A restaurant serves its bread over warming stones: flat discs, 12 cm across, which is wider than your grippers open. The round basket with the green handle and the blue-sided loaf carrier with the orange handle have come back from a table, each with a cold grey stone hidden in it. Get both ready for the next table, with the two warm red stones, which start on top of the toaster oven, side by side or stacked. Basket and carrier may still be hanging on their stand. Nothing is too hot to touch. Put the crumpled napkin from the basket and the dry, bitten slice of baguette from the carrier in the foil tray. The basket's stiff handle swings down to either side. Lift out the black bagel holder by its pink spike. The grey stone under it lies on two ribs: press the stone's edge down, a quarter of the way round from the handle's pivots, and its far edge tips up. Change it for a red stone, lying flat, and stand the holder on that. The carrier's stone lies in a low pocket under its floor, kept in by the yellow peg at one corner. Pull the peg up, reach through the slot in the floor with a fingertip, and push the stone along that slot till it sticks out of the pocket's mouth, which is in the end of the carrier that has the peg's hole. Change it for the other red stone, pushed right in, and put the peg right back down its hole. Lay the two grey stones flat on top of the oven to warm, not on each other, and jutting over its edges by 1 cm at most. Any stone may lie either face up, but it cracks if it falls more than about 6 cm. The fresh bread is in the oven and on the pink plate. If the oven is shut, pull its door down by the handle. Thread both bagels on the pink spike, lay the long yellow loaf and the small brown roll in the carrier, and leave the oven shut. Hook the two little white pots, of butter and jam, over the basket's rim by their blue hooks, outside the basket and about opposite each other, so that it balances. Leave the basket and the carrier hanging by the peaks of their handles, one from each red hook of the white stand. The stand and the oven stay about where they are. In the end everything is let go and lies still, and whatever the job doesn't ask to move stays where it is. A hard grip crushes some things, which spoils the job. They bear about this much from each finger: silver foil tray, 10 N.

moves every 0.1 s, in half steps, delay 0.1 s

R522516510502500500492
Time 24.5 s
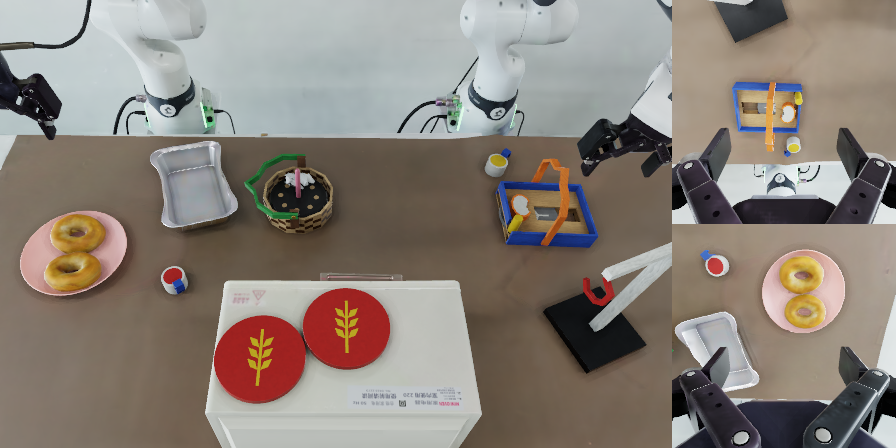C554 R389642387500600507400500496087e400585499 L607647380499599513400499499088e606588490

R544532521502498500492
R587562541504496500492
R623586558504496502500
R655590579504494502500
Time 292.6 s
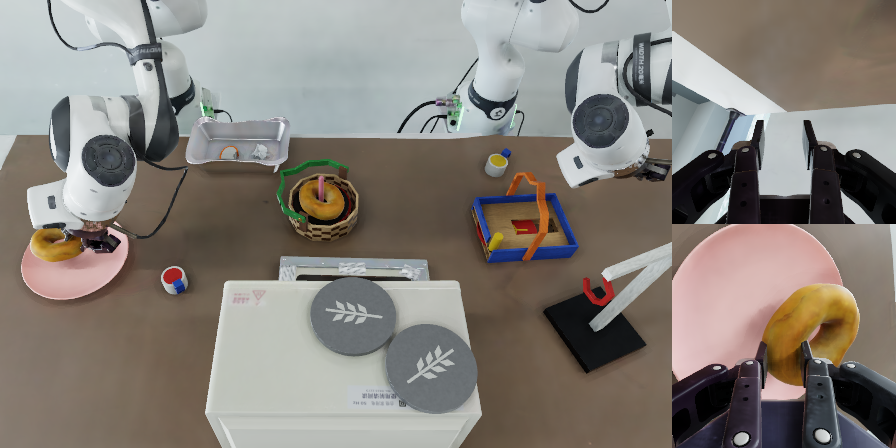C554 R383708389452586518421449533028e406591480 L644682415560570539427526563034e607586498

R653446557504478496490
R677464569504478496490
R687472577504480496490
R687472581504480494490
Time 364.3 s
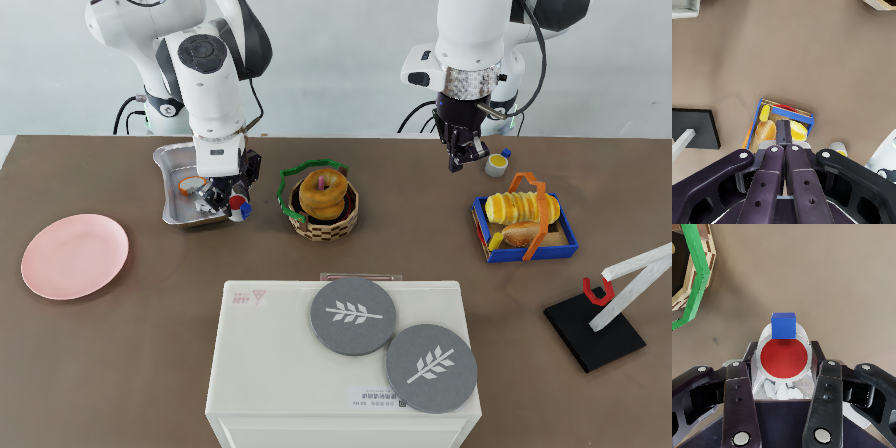C554 R460705413501600501437502423044e405585503 L553662396513599500461505592000e594586505

R576520641496482500490
R566528623496486500490
R545530587496492500490
R531530559496496500490
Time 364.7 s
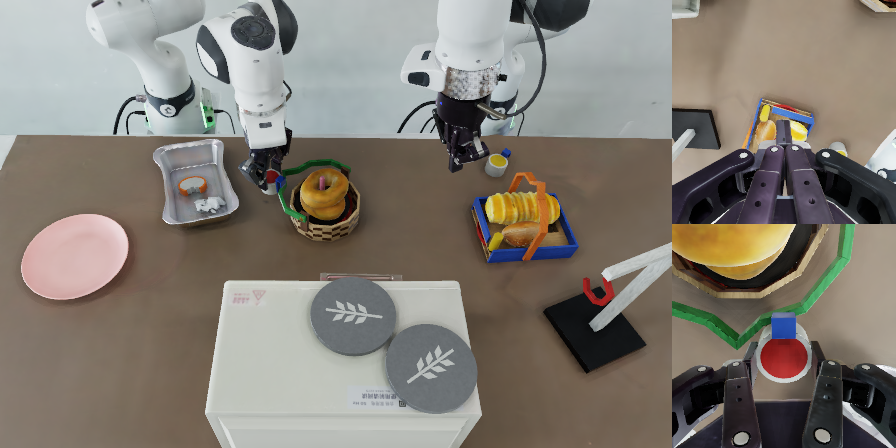C554 R471711430501600501445502417044e405585509 L553662396513599500461505592001e594586505

R519530534
R514536524
R510528518
R508522516
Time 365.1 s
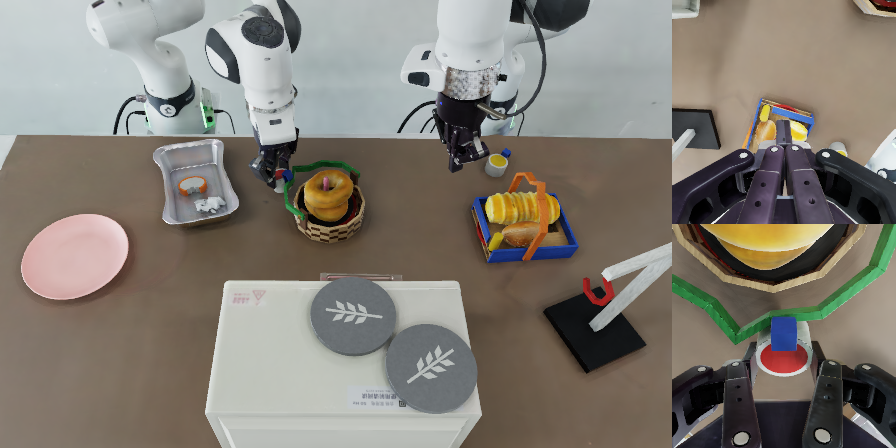C554 R474715434502600499447500415044e406585509 L553662396513599500461505592001e594586505

R506514514
R506508514
R506504512
R506502512
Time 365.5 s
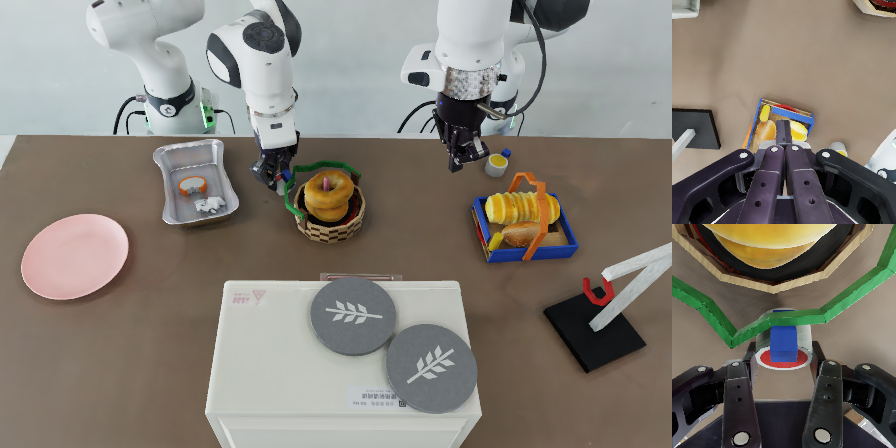C554 R474717435502600500446501416044e407585507 L553662396513599500461505592000e594586505

R506500512
R502500510
R498498504
R496496498
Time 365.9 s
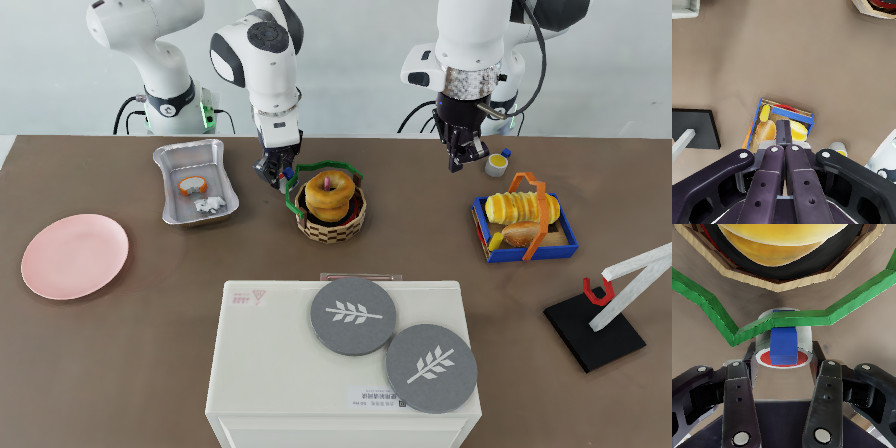C554 R475718437502600500446501416044e407585507 L553662396513599500461505592000e594586505

R494492492
R494490490
R494490490
R494490490
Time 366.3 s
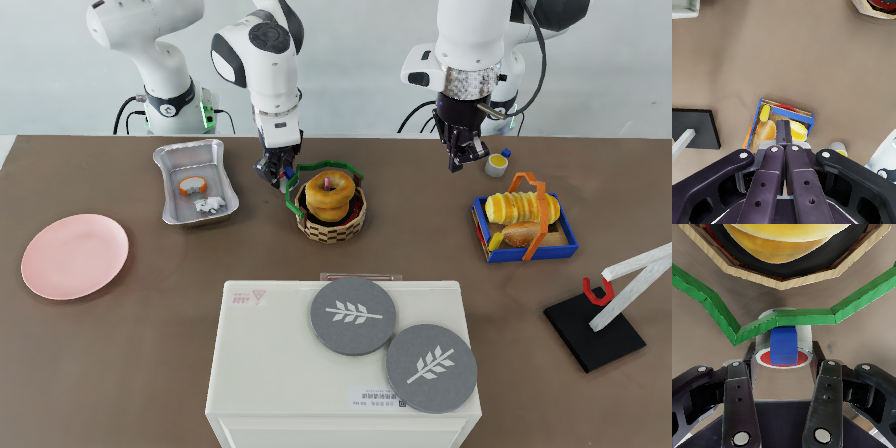C554 R475718437501600500445501416044e408585507 L553662396513599500461505592000e594586505

R496490492
R498492496
R500492498
R498494500
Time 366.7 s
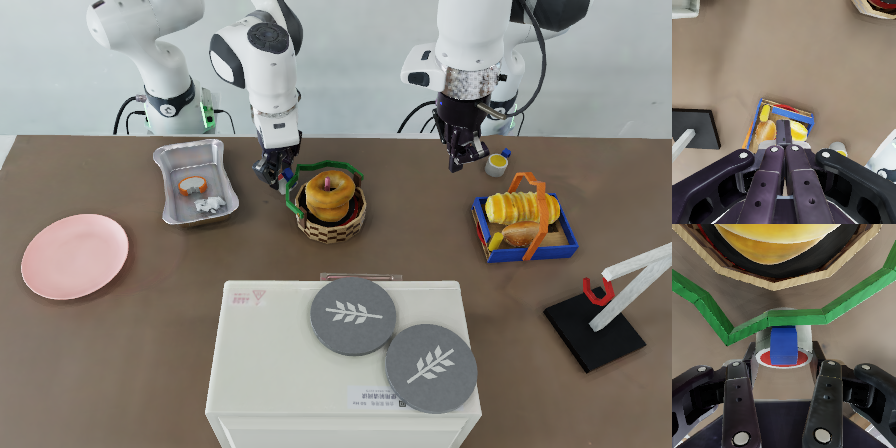C554 R475718436501600500445500416044e407585507 L553662396513599500461505592000e594586505

R498494502
R498496502
R498496502
hold
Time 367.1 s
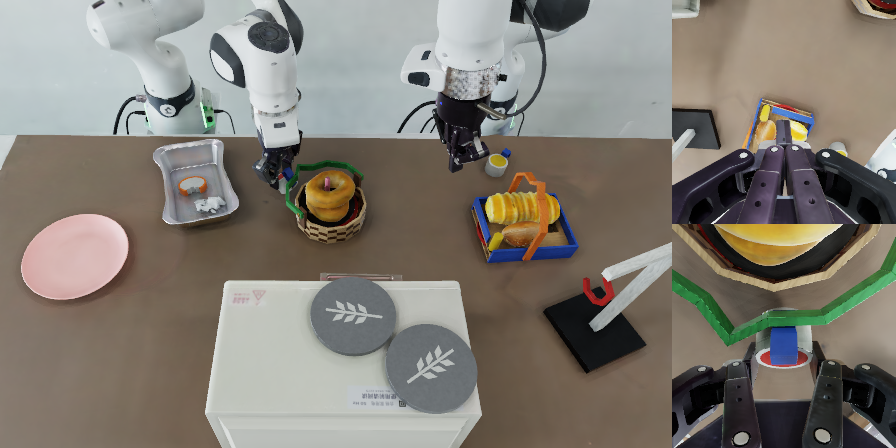C554 R475717436501600500446500416044e407585507 L553662396513599500461505592000e594586505

hold
hold
hold
hold
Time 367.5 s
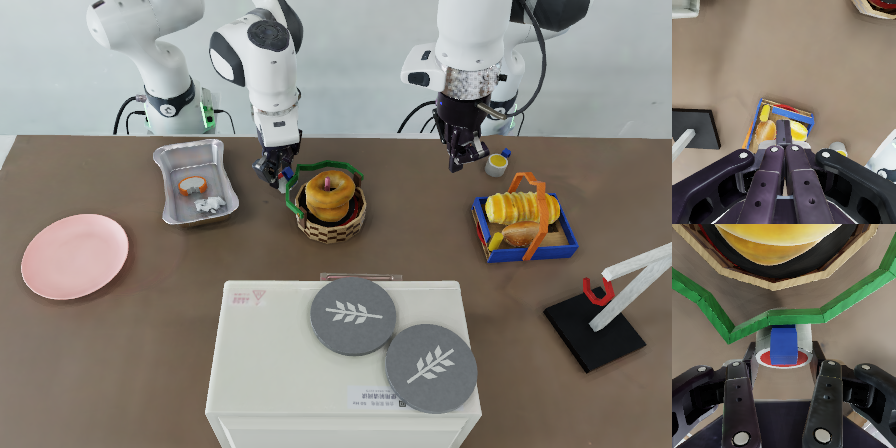C554 R475717436501600500446500416044e407585508 L553662396513599500461505592001e594586506

hold
R490500512
R480496524
R475478530 L484480502498506496500
R473458534 L468460501498512492500
R474424524 L434418503496522486500
R474396514 L404386502496532480500
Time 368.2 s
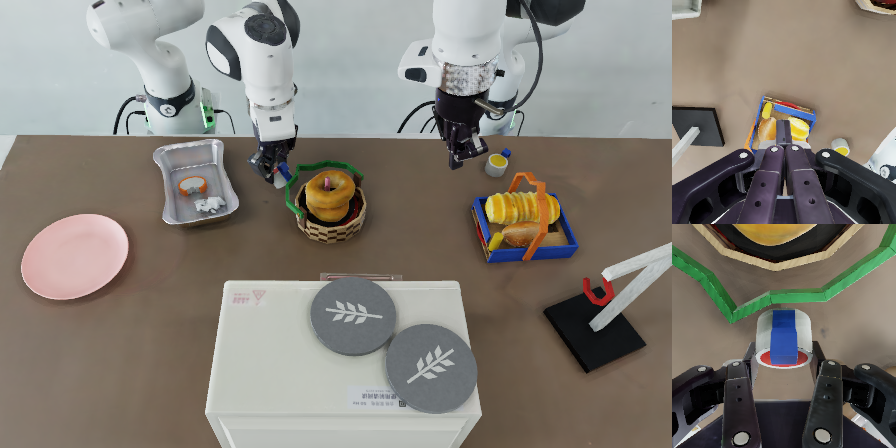C554 R471712439499600500445499416044e403585513 L552658397518598498466508594000e593586505

R456396479 L378366500496538478500
R437406445500498494490 L362362496498542478500
R412422402502498494490 L348382503500544480500
R392434374504496494490 L340402511502544482500
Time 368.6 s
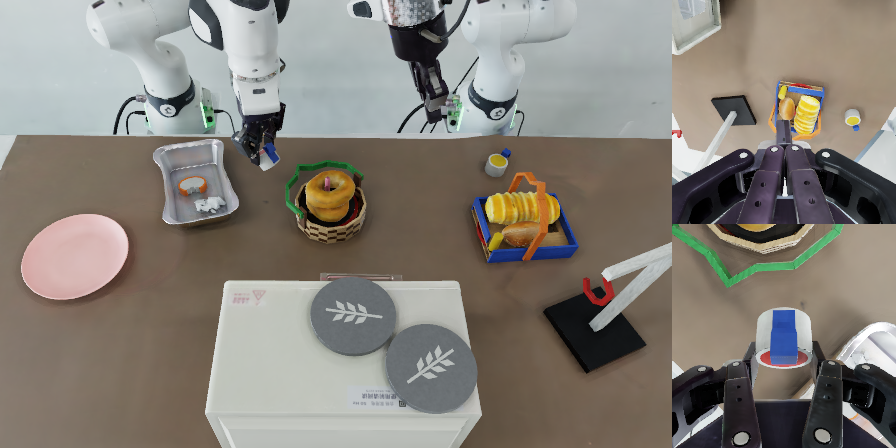C554 R463697434500600498444499417044e396585522 L537634402535593485491519598000e590588500

R384442358504496496490 L333438535504546484500
R384444352 L329464557506548484500
R398450360 L335492581506550482500
R410460366504494502490 L340508595504550482500
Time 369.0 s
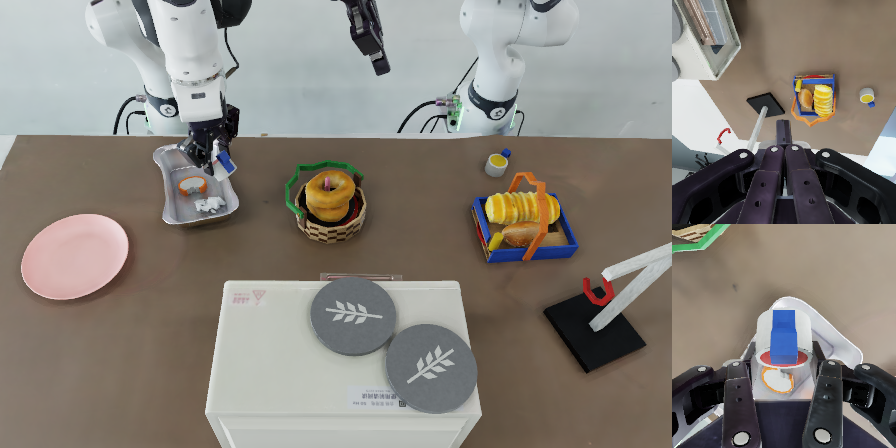C554 R443686415502600498444500417044e395585521 L514623412542587473519521596001e583592491

R438478391504494502490 L356542604502556478500
R457490411506494502490 L370570606500560476500
R481504440506494502490 L408616588496564474500
R497510460504494502490 L439654571494566472500
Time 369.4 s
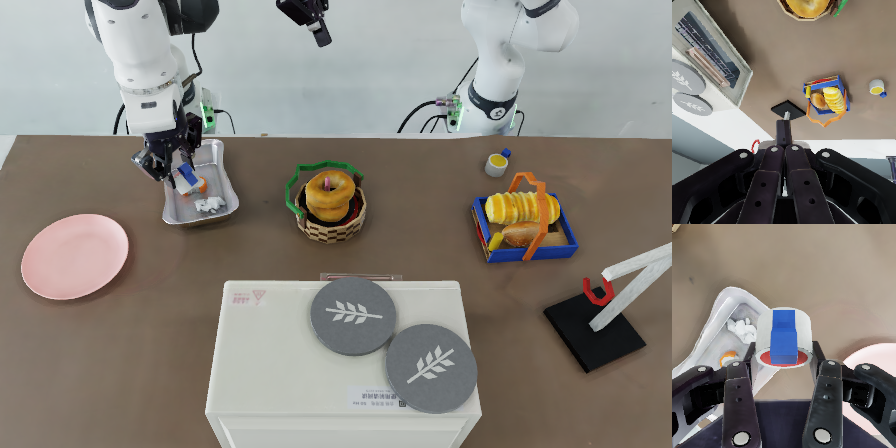C554 R433681403502600499443500418044e396585516 L494628431542581459549518586001e577593492

R502512474504494502490 L479682546490566472500
R504512480504494502490 L515690530486564472500
R504512482502494500490 L542690525486560472500
R504512482502494500490 L554686525484560474500
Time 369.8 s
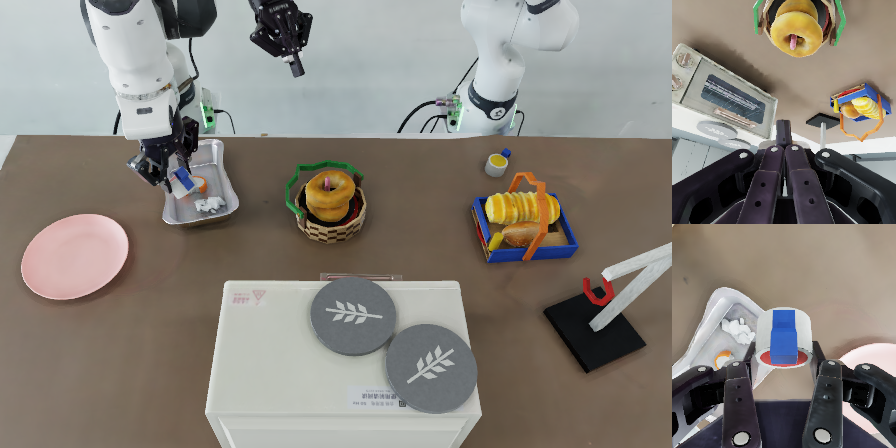C554 R433681402502600499444500417044e397585513 L488656438535575444576512563001e580590499

R504512482 L551684531484560474500
R504510484 L545680531484562476500
R504506488 L537680535486562478500
R502502494 L529680537490562480500
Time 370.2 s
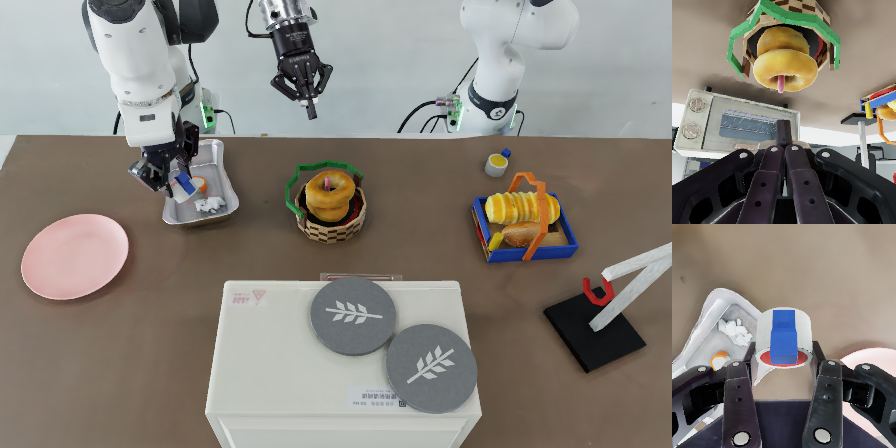C554 R433682400501600500446501416044e398585511 L494680441527567431592504540001e584588508

L521668538492556484500
L511656542496550488500
R502496504 L499628542502538494500
R502498504 L487606542506528498500
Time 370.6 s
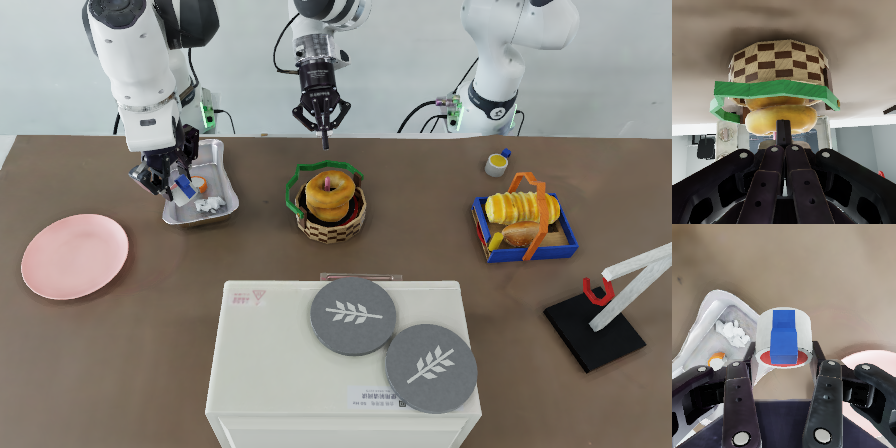C554 R433683399501600501446501416044e398585510 L500702444513558420599494511001e584588507

R502498504 L481572534510516502500
R502498504 L478548528510508506500
R502498506 L478532522510502508500
R502498506 L478524520508500508500
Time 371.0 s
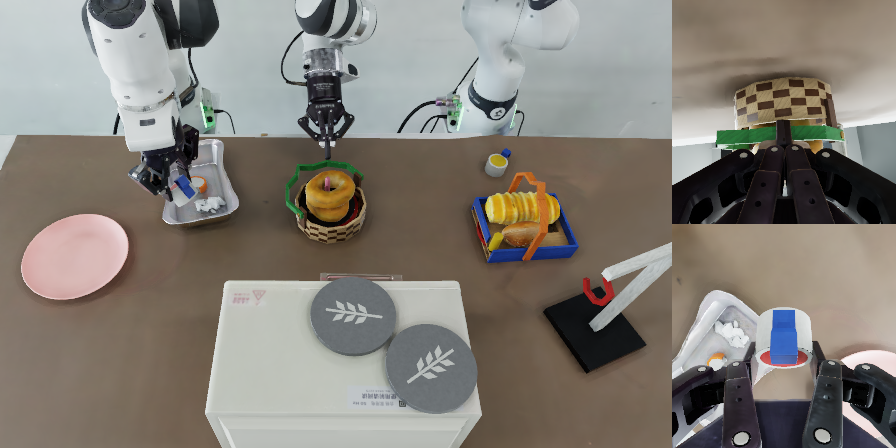C554 R433683399501600500446501416044e398585510 L501711446508558419599490502001e582589502

R502498506 L480522520508500510500
R502498506 L480522520508500510500
R502498506 L482520516508500508500
R500500506 L488516510506500504500
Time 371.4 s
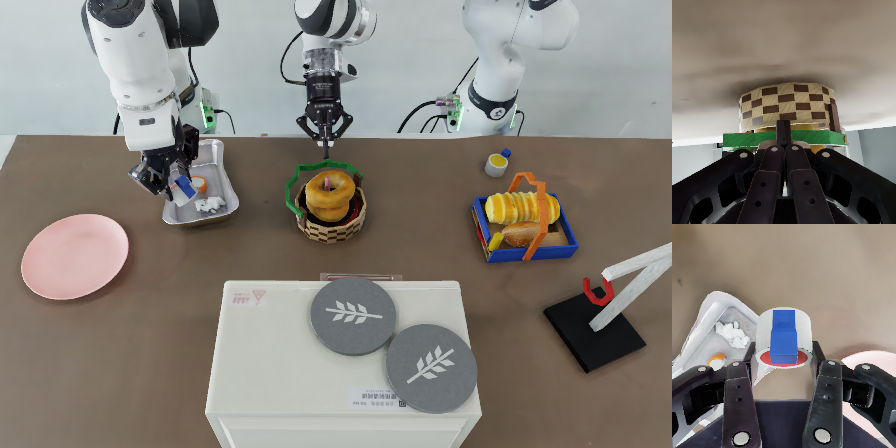C554 R434682399501600500446501416044e398585510 L499712448506559420600492501001e582589501

R500502506 L492510504
R500504506 L492504500
R500504504 L494498498
R500502502 L496496498
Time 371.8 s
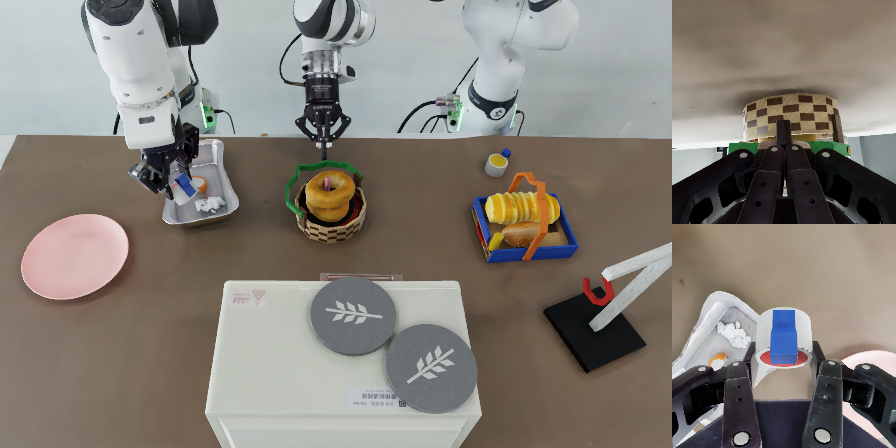C554 R434682399502600500446501416044e398585510 L498714449505561421600494501001e581590499

L498494500
L500496500
L502496500
L502496500
L502496500
L502496500
L502496500
L502496500
L502496500
R496514492508512506490 L502504488
R492526484518522510490 L502510478
R489548470530540519490 L505518466500500502500
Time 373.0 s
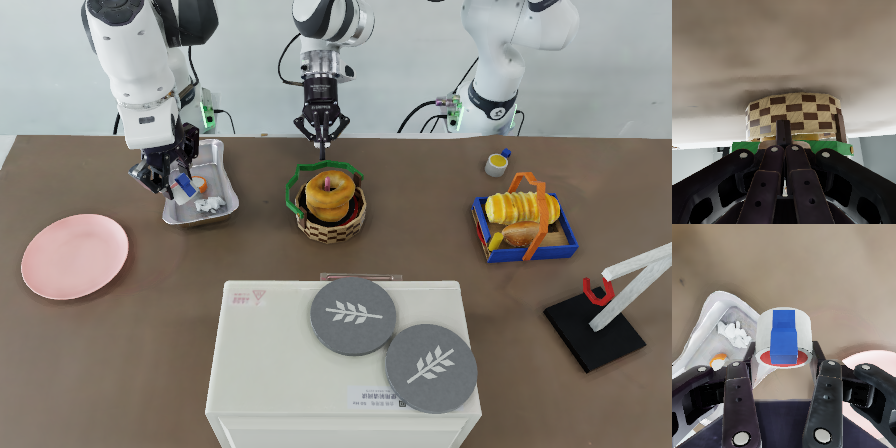C554 R433683400501600501444501417044e398585509 L498714448505561421600494501001e581590499

R485566450542552525490 L505528458
R487578432547560531490 L503536462
R489588420551562533490 L501540466506496504500
R491592416551564533490 L498534476506496504500
